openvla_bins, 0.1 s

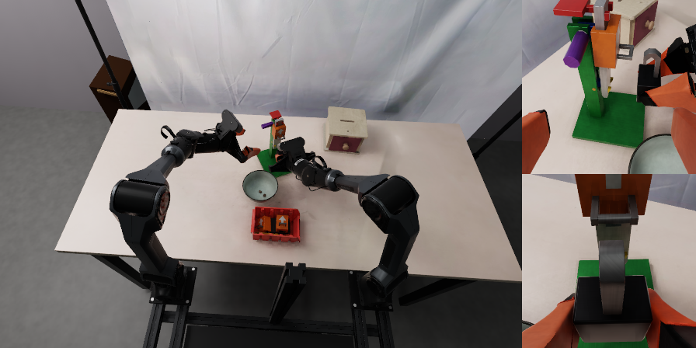R 80 -65 1017, -33 -33 88, 92 -31 23, 44. L -41 -106 936, 73 -10 68, 52 72 -46, 90. Camera 943, 2 -54 -84

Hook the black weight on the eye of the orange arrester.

128 127 128 128 128 128 0 128 128 128 128 128 128 230
